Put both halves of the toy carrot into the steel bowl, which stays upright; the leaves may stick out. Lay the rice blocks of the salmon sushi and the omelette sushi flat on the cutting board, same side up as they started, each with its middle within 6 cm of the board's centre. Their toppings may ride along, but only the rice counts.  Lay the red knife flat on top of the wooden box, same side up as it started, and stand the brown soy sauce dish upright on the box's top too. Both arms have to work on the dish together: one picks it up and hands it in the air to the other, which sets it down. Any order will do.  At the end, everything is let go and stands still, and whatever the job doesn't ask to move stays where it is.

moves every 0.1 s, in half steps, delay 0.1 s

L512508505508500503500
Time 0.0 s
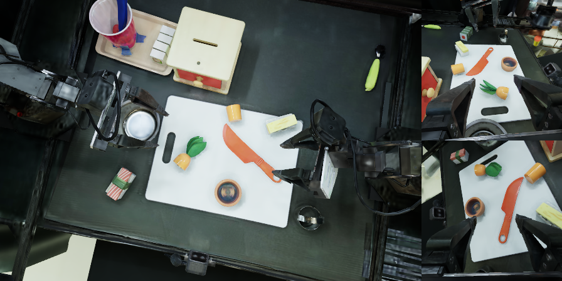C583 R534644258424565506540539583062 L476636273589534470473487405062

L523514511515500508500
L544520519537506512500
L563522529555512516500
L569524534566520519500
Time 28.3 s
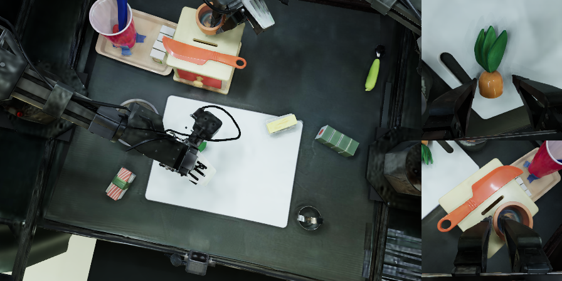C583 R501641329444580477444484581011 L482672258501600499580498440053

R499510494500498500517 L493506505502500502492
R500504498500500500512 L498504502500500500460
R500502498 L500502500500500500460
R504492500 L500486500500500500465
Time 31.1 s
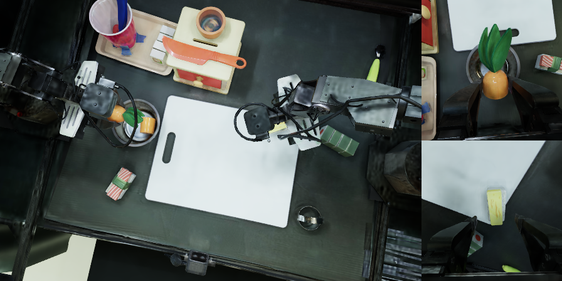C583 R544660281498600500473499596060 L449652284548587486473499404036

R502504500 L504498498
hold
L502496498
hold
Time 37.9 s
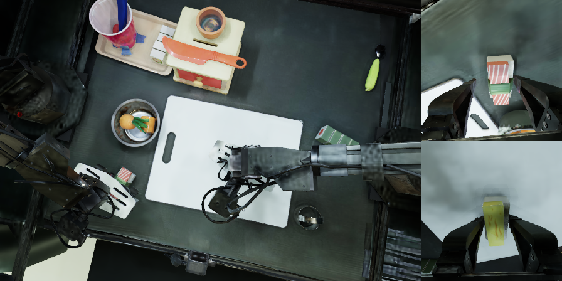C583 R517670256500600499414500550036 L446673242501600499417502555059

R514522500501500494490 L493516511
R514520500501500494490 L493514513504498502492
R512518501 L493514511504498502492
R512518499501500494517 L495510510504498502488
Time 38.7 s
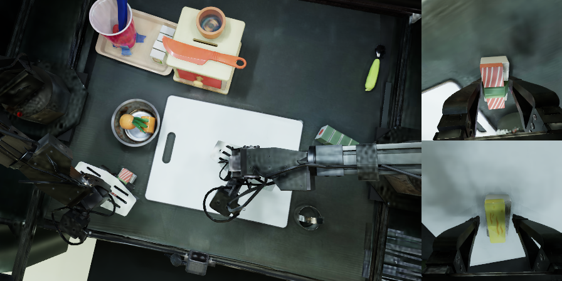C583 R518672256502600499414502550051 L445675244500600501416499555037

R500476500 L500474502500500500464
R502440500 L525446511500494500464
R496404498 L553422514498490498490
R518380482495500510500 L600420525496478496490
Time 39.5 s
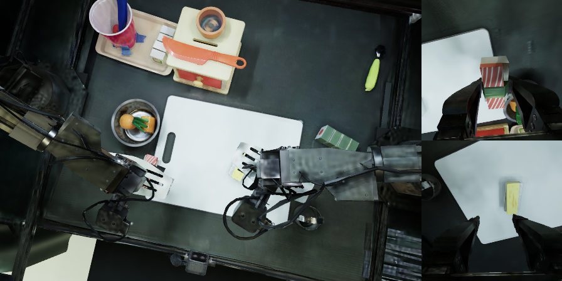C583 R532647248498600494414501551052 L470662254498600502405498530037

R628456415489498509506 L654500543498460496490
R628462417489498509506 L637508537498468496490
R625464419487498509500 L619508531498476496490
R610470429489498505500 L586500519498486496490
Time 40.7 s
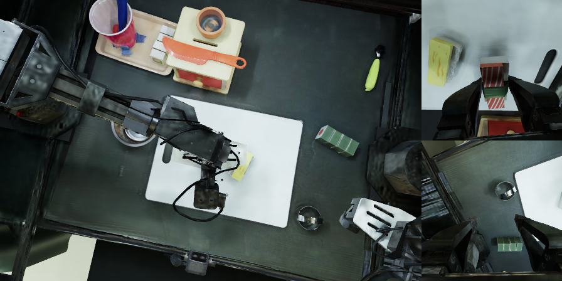C583 R569635224489598484414499550059 L501666263498600502400498505037

R498504498 L506486497
R498504498 L504490498
R500504498 L502492498
L502494498
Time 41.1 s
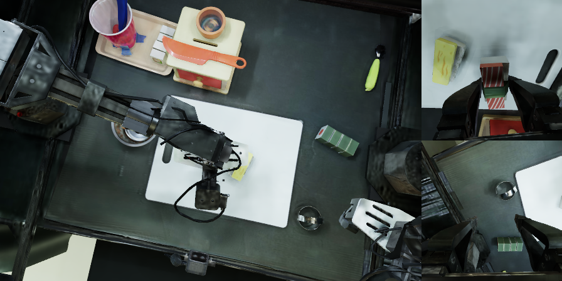C583 R569635224490598484414499550059 L501666263498600501400498505037

L502494498
L500494500
hold
hold
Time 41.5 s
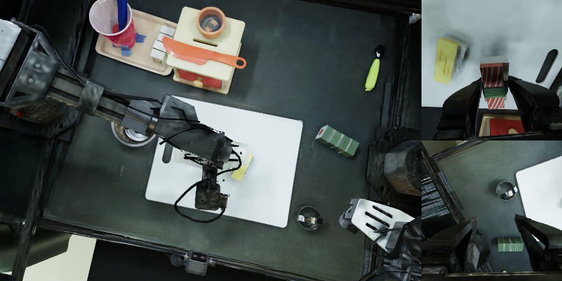C583 R569635224490598484414499550059 L501665263499600501400499505037

hold
hold
L500510500
L500520500
L498536500
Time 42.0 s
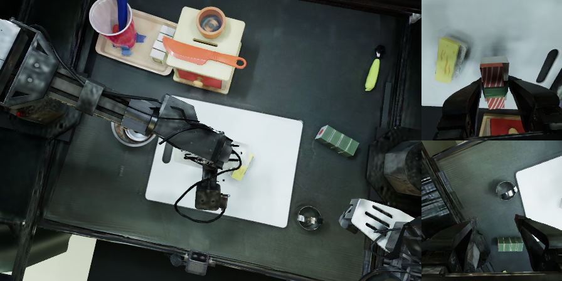C583 R569635224490598484414499550059 L502665263501600500400501505037

L494552501
L492554501
L488550503501500506490
L488540503501500506490
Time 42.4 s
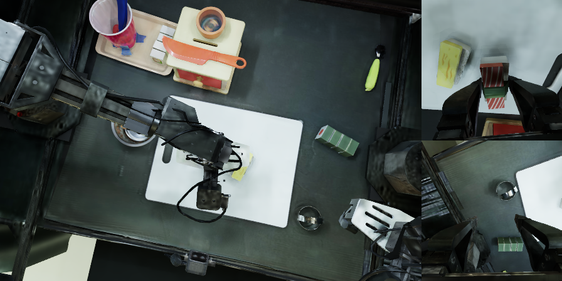C583 R569635224490598484414499550059 L503669262502600500400502505037

L488532503501500506490
L488530503501500508490
L487528505501500508490
L487526505501500506490
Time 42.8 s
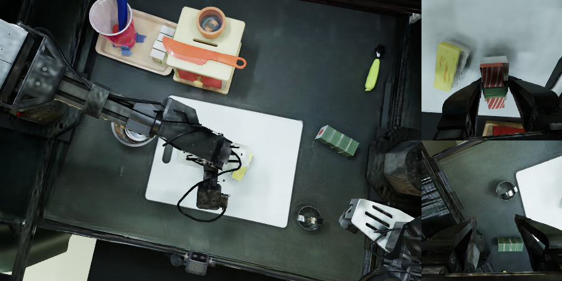C583 R569635224490598484414500550059 L503670262502600500400502505037

L487526505501500506490
L488526503503500506518
L492520503501500506518
L494512503502500504515
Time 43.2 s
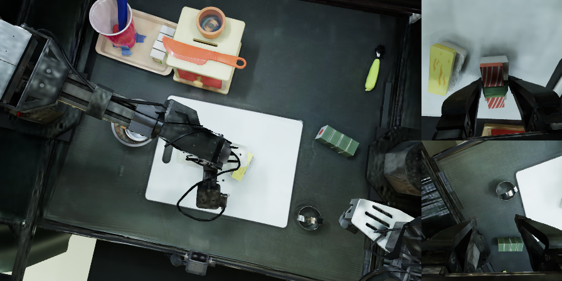C583 R569635224490598484414500550059 L502672262500600500400500505051

L496508502
L498490502
L500472502
L483438506
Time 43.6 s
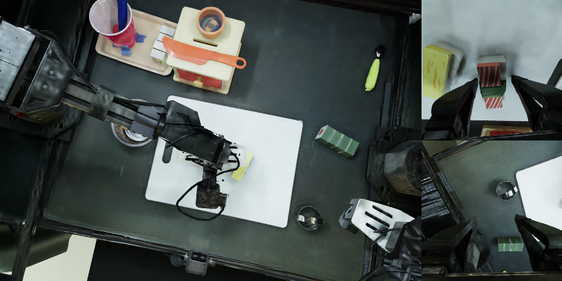C583 R569635224490598484414500550059 L500673263497600501400497505054

L473404509
L444406518497500494506
L417428527498500496506
L425454522498500496505
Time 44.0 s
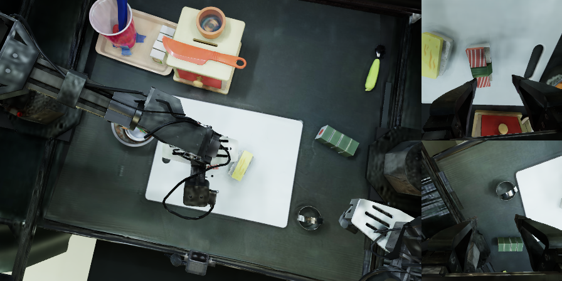C583 R569635224490598484414500550059 L490659267498600501400498505059

L446470512
L474484503
L490490499
L498494498
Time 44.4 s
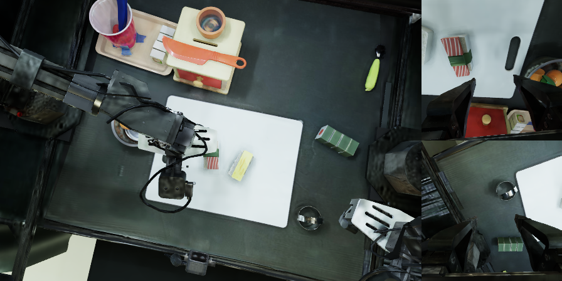C583 R569635224490598484414499550059 L485657269498600501400498505061

L501494494
L501492494
L500494496
L500496496
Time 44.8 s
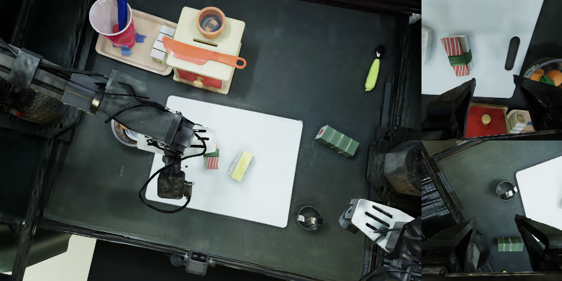C583 R569635224490598484414499550059 L485656269499600501400499505061

hold
hold
hold
hold
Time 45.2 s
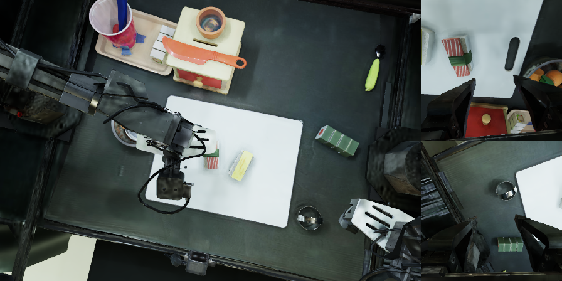C583 R569635224490598484414499550059 L485656268499600501400499505061

hold
hold
hold
hold
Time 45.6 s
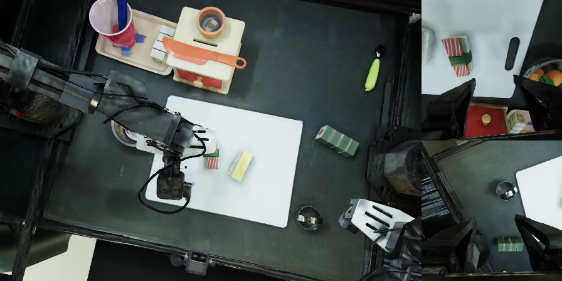C583 R569635224490598484414499550059 L485656268499600501400499505061

hold
hold
hold
hold
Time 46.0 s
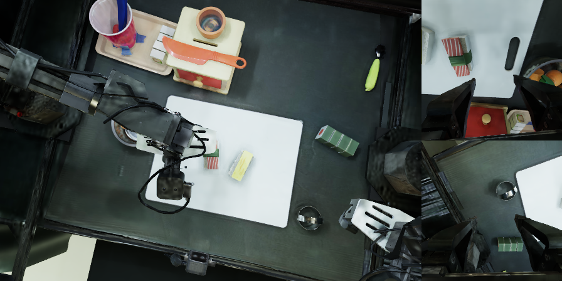C583 R569635224490598484414499550059 L485656268499600501400499505061

hold
hold
hold
hold
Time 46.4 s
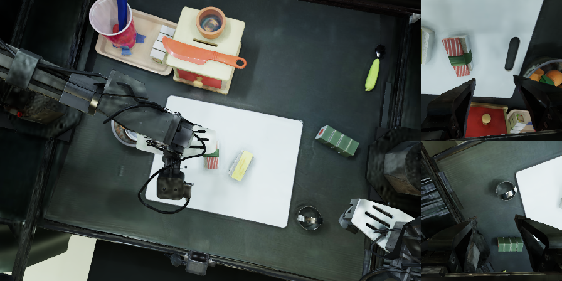C583 R569635224490598484414499550059 L485656268499600501400499505061

done
